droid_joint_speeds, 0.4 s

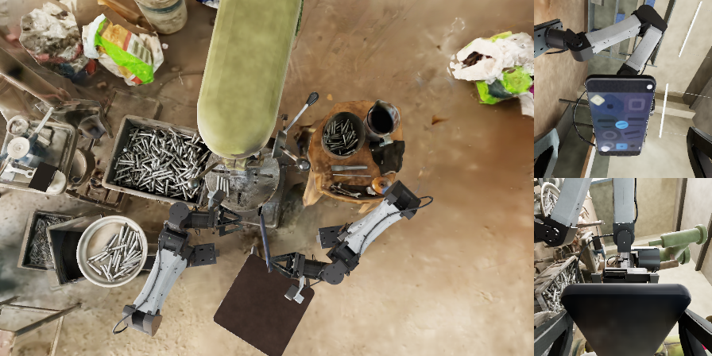R joints 127 50 28 23 55 -81, -52 -10 1015, 31 95 1, 15 -6 99, 79. L joints -28 37 27 0 73 -92, 84 84 1002, -20 -98 -4, 18 -8 98, 98. Camera -3 1 2137, 19 -2 -98, -13 -99 0

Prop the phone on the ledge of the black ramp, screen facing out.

[0.00, 0.00, 0.00, 0.00, 0.00, 0.00, 0.62, -0.55, 0.11, -0.01, 0.24, -0.46, -0.05, 0.00]
